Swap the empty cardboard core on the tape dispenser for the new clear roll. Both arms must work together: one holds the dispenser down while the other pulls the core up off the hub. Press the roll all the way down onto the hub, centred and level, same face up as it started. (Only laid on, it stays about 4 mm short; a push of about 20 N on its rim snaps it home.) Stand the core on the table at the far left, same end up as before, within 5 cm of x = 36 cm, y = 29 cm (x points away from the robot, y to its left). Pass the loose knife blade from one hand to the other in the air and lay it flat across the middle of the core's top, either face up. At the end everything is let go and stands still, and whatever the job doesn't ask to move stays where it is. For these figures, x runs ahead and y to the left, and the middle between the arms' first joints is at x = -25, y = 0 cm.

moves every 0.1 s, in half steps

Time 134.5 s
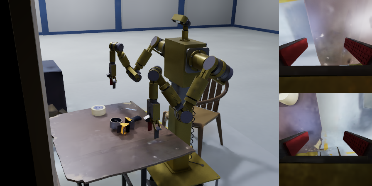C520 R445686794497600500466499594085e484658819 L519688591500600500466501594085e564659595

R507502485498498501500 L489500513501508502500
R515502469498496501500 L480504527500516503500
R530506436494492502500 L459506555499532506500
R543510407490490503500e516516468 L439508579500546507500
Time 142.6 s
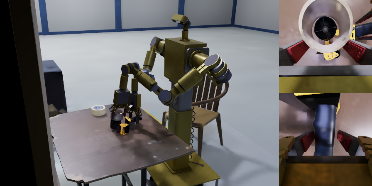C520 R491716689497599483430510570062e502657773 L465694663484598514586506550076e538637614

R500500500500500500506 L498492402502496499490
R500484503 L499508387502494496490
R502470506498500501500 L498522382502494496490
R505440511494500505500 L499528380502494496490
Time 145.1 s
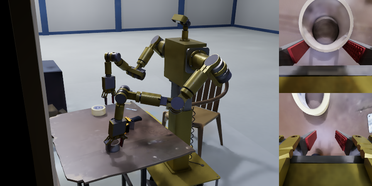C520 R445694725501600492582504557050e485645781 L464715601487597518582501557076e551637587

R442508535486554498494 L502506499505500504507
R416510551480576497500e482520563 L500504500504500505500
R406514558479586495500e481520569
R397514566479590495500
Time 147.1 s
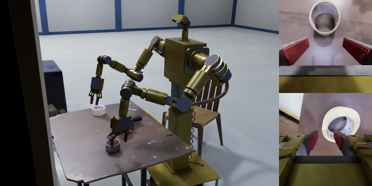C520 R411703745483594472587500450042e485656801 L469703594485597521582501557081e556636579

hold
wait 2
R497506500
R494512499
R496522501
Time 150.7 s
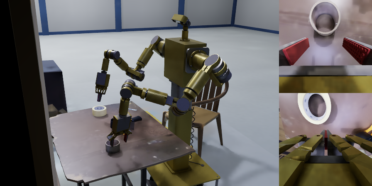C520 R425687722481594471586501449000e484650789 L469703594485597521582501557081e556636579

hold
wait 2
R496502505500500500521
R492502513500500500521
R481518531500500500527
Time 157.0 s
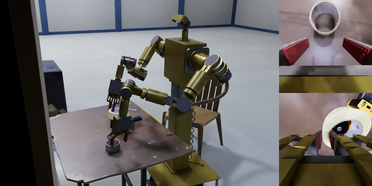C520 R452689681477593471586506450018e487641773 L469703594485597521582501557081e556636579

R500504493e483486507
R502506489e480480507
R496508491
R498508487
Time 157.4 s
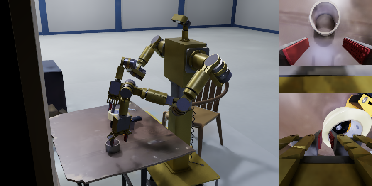C520 R452690679477593471586506450018e485639773 L469703594485597521582501557081e556636579

R500510490
R501510494
R499512498e492496506
R499514498e491496509
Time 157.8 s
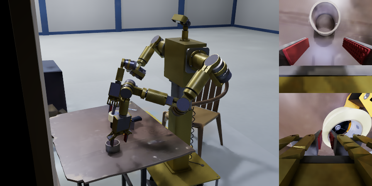C520 R452692677477593470586505450018e485638773 L469703594485597521582501557081e556636579

R497514502
R498514501
R499516498
R500518500
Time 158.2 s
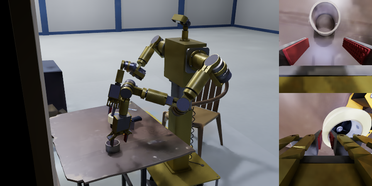C520 R452696677477593470586506450018e485639773 L469703594485597521582501557081e556636579

R498516501
R498514501
R498510501
R498508501
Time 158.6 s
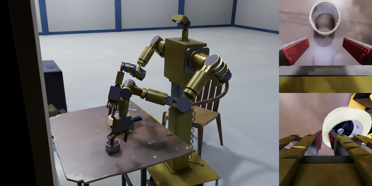C520 R451699677477593470586505450018e486640774 L469703594485597521582501557081e556636579

R500504500500500500517
R500502500500500500517
R500500500500500500515
hold
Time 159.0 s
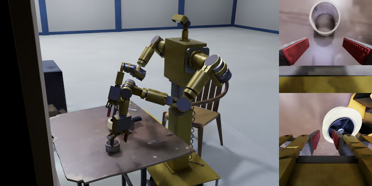C520 R451699677477593470586505450033e486640774 L469703594485597521582501557081e556636579

hold
hold
hold
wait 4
R503500498500494500508
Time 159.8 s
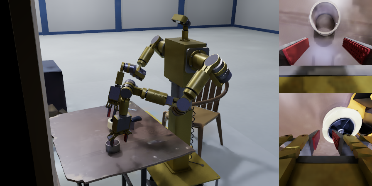C520 R451699677477593470587505450034e486640774 L469703594485597521582501557081e556636579

R508500494500488500508
R513502491502480499525
R517502485503472500521
R520504480503466500530
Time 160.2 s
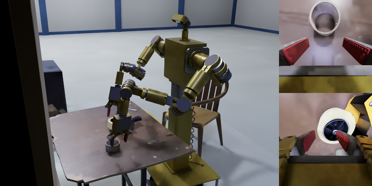C520 R454699675482593468593506464057e485639774 L469703594485597521582501557081e556636579

R525506480503462500519
R526508478503456500519
R528512474503452500510
R514516485503474500506e508496487
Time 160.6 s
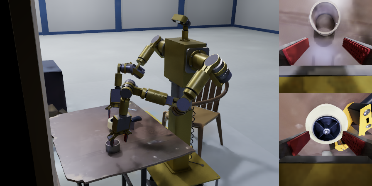C520 R460702670493594466600507499081e484635772 L469703594485597521582501557081e556636579

R502516496
R503514498
R500510500
hold
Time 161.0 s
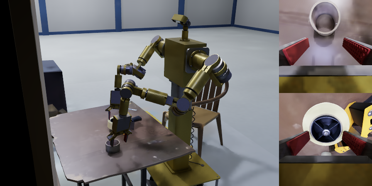C520 R460704669493594466600507500081e485636771 L469703594485597521582501557081e556636579

hold
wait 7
R500504500
R500504500
hold
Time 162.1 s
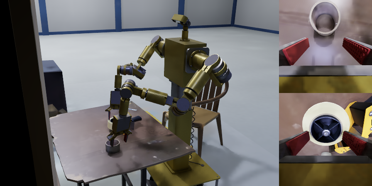C520 R460704669493594466600507500082e485636771 L469703594485597521582501557081e556636579

R500502500
hold
hold
R500502500
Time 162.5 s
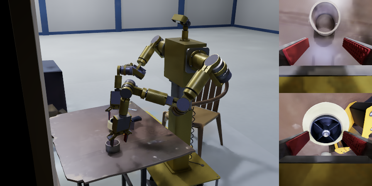C520 R460705669493594466600507500082e485637771 L469703594485597521582501557081e556636579

R500504500
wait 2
R500502500
hold
R500502500
R500502500
R500502500
R500504500
R501492502
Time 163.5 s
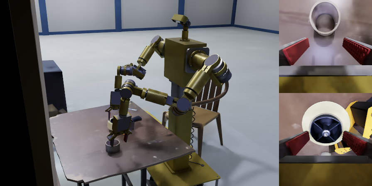C520 R460705669493594466600507501082e485637771 L469703594485597521582501557081e556636579

R501480504
R501462519500496500500
R505448531501492502500
R512466571507476502486
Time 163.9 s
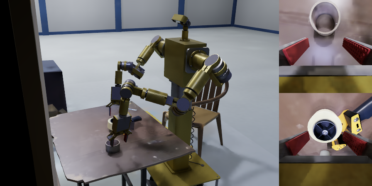C520 R462697675495594467599508507081e482637775 L469703594485597521582501557081e556636579

R518486606511462505486
R516500617512460506481
R516506617512458506493e488536565
R516514617514460505493e499544560
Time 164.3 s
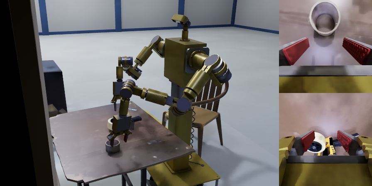C520 R467697701500597476591510540059e478642790 L469703594485597521582501557081e556636579

R521522613512460503500
R521526613511460505500
R518528616512460506500e510540565
R518530616514458505495e518546559
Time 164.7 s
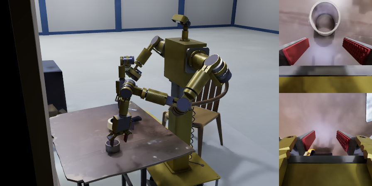C520 R471702726502599486573508568056e478650805 L469703594485597521582501557081e556636579

R524530611512460503495
R519530610514462505494
R517530604514462505500e519530560
R516528590510468503500e529538550
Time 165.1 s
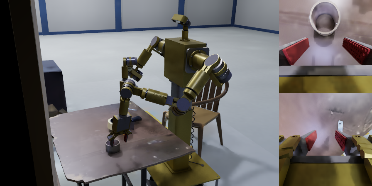C520 R475708747501600495551503586050e480655817 L469703594485597521582501557081e556636579

R517526577507474502500
R509518553507482502500
R506512532504490502500e521522512
R503504515e520522500
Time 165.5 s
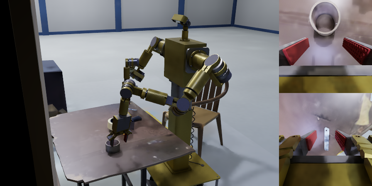C520 R477712760500600500538500593050e484659825 L469703594485597521582501557081e556636579

R504502499
hold
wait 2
R500504500500500500492
R502508499500502500492
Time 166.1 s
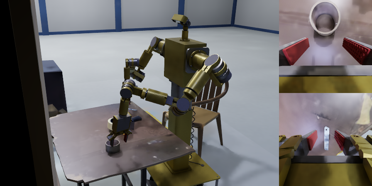C520 R477712759500600499538501593044e485661825 L469703594485597521582501557081e556636579

R504516499502504499483
R506522501502504499489e530530490
R504522499500502500489e537534490
R508522497
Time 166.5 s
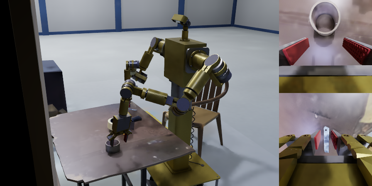C520 R478717759500600500540500592027e490665823 L469703594485597521582501557081e556636579

R504516499
R503510500
R500504500e515512494
Re514512492
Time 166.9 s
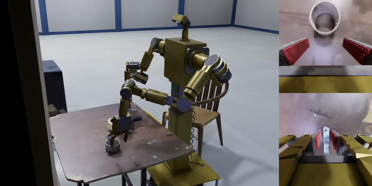C520 R478718759500600500540500592026e492666823 L469703594485597521582501557081e556636579

hold
hold
hold
R500502500500500500494
R500502500500500500494
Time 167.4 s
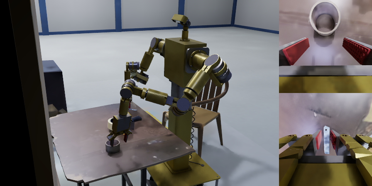C520 R478718759500600500540500592022e492667823 L469703594485597521582501557081e556636579

R501502502
R500504500e517514490
Re521516487
R500500500
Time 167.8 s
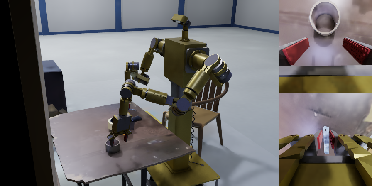C520 R478718759500600500540500592019e495669821 L469703594485597521582501557081e556636579

R500500500
R502500499
R502498499
R503496500
hold
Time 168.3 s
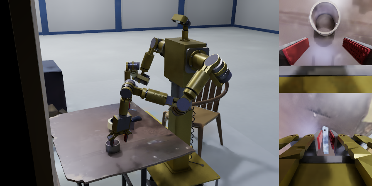C520 R478718759500600500540500592019e495669821 L469703594485597521582501557081e556636579

R500500500500500500490
R500500500500500500490
R500500500500500500493
hold
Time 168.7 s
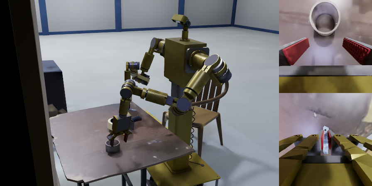C520 R478718759500600500540500592009e495669821 L469703594485597521582501557081e556636579

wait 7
R500498500500500500509
R500498500500500500509
R500496500500500500516
R500496500500500500511
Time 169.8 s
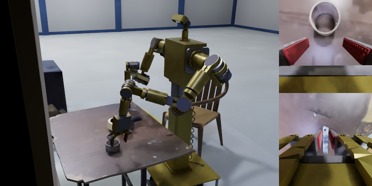C520 R478718759500600500540500592022e495669821 L469703594485597521582501557081e556636579

R500498500500500500507e512508489
Re512508489
hold
hold
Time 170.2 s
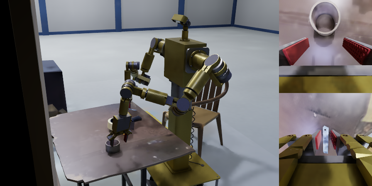C520 R478718759500600500540500592025e496670820 L469703594485597521582501557081e556636579

hold
R500500500500500500495
R500502500500500500495
R500502500500500500495
hold
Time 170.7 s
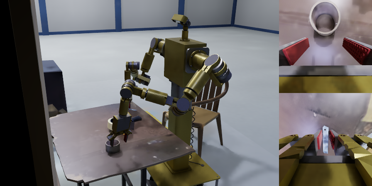C520 R478718759500600500540500592020e496670819 L469703594485597521582501557081e556636579

R500502500e514510492
R500504500e517510490
R502504496
hold
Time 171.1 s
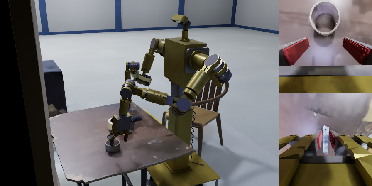C520 R478718759500600500540500592020e498671819 L469703594485597521582501557081e556636579

R498502501
R498504501
hold
Re516510491
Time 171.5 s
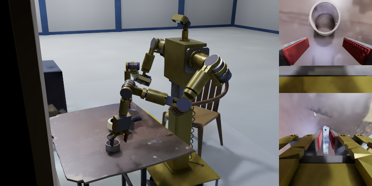C520 R478718759500600500540500592020e498671818 L469703594485597521582501557081e556636579

hold
R500500500
hold
hold
R500500500500500500489
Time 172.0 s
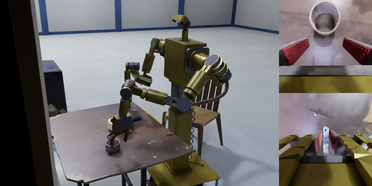C520 R478718759500600500540500592018e500672817 L469703594485597521582501557081e556636579

R500500500500500500489
R498500501500500500494
R498500501500500500495
R500500500500500500495
R500500500500500500504
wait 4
R501494502 L501494519503500500500
R501490502 L503490538504502502500
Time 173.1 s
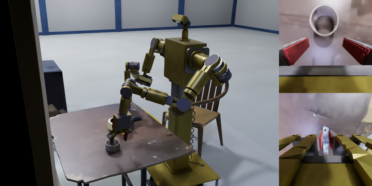C520 R478718760500600500540500592015e499672817 L469702596484596521582501557081e556637580

R500480497 L504480574509504506491
R499470496 L506470607514506505491
R497470490500510500500 L509466620515508507483
R497472485500520500500e505498459 L509464625513508508491
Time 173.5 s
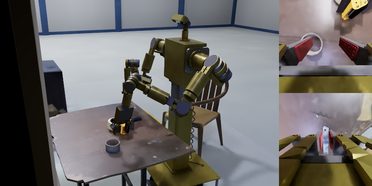C520 R478712758500600501545499590015e498671812 L471695619480593531584500553065e557642584

R495474484500520500500e507498458 L509466625513508508487
R496476481498520501500 L508468626515508507492
R497476482498522501500 L509472627515508507485
R497476482500520500500 L510474629516508508492
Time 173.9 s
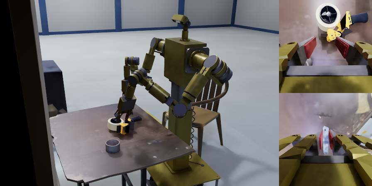C520 R477707755500600501559500581015e499670804 L473688647478588543587499549047e555648592

R497476482500520500500 L510478626515508507489
R497478482499522498500 L509480627513508508495e489532563
R496478481499520498500e484484485 L511484631513508508495e492534568
R497478482498520501500e477482489 L512486632515508507500
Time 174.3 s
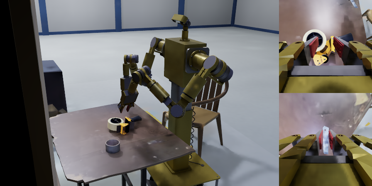C520 R476702751500600500572500570015e498667798 L475684674476581553590499543039e554655604

R495478486501518502500 L511490631515508507500
R495478484500518500500 L511494631515508507500
R497478482498520501500 L512498632515508507495
R497478482500518500500e477480492 L511500631515508507495
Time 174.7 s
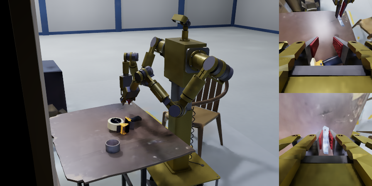C520 R476697748500600500581500558015e496665793 L476682703474573563592500538035e554660617

R497480482500518500500e469476498 L510500626514508505500e497506537
R491480487501518502500 L512500622514508505500e495502531
R494480485500518500500 L510502585508506504500
R497478482499518498500 L507502554505504504500
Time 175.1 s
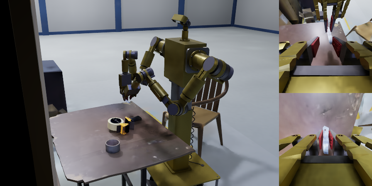C520 R474693745500600500589500546015e492660791 L478682725475567570594500534034e553661624

R498480484500518500500e473476500 L503500525
R497482485498518501500e467474509 L502500506e494492485
R494486495501510502500 Le491490481
R498492494500506500500
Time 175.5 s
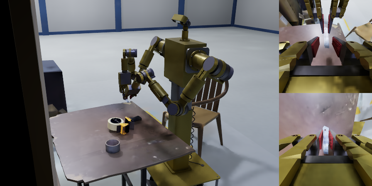C520 R474690742500600500593500536015e489656790 L479683727475566571594500533034e553660624

R499496496e484490509
Re484490512
R498500504
hold
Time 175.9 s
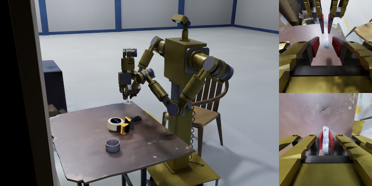C520 R474689742500600500594500535015e487655791 L479683727475566571594500533034e553660624

hold
hold
hold
L500504503
L499508506
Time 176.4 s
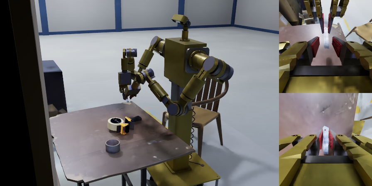C520 R474689742500600500594500535015e487655791 L478683727475566571594500533034e553660624

L498516514
L498522521500502497500
L498524521
L495522521
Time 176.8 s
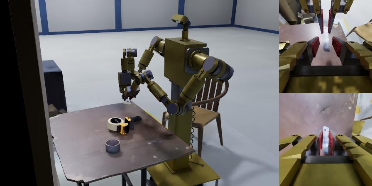C520 R474689742500600500594500535015e487655791 L477687731476566571594499533034e553660626

L495518521
L496516518
L497510512
L499506506e496496495
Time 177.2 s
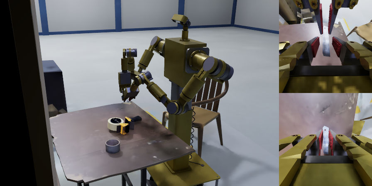C520 R474689742500600500594500535015e487655791 L477690735476566571595499533034e553661629

L500502503500500500476e497496492
L500502500498500501476
L500500500500500500485
L500500500500500500495
